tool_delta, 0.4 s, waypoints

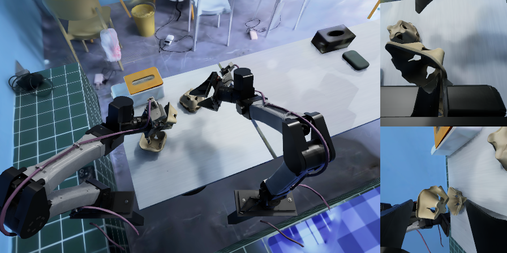R 34 670 505, -85 31 43, 38 92 9, 86. L -88 695 393, 83 40 38, 36 14 -92, 2. Camera 858, 1 87 49, 100 -1 0

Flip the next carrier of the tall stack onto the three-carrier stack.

R539516531474482449501 L477505471499456541498
